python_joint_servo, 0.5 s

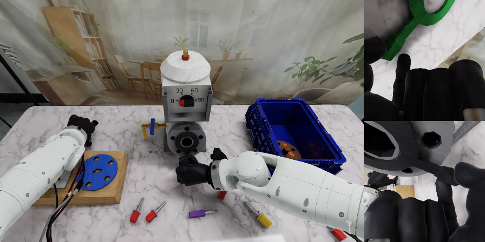R joints -39 -54 1 -76 -132 2 -27, 488 -30 54, 70 3 -71, 6 -100 2, 13, tips -9 -146 193, 0 -158 184, -30 -138 95, -13 -136 83, 2 -128 80. L joints 49 -66 -46 -33 80 10 -1, 637 390 16, 9 18 -98, 94 30 14, 25, tips -32 150 185, -22 173 181, -29 139 86, -18 136 76, 1 130 70. Camera 166 -11 624, 68 0 -73, 0 -100 0
right.servo_j([-0.682, -0.936, 0.012, -1.334, -2.302, 0.038, -0.473])
right.gripper.move(0.013)
right.move_thumb(-0.009, -0.146, 0.193)
right.move_index(0.000, -0.158, 0.184)
right.move_middle(-0.030, -0.138, 0.095)
right.move_ring(-0.013, -0.136, 0.083)
right.move_little(0.002, -0.128, 0.080)
left.servo_j([0.855, -1.150, -0.809, -0.581, 1.403, 0.182, -0.022])
left.gripper.move(0.025)
left.move_thumb(-0.032, 0.150, 0.185)
left.move_index(-0.022, 0.173, 0.181)
left.move_middle(-0.029, 0.139, 0.086)
left.move_ring(-0.018, 0.136, 0.076)
left.move_little(0.001, 0.130, 0.070)

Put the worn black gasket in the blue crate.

right.servo_j([-0.682, -0.936, 0.012, -1.335, -2.302, 0.038, -0.473])
right.gripper.move(0.031)
right.move_thumb(-0.016, -0.139, 0.197)
right.move_index(-0.005, -0.168, 0.191)
left.servo_j([0.857, -1.147, -0.809, -0.585, 1.402, 0.181, -0.023])
left.gripper.move(0.028)
left.move_thumb(-0.031, 0.151, 0.185)
left.move_index(-0.021, 0.173, 0.181)
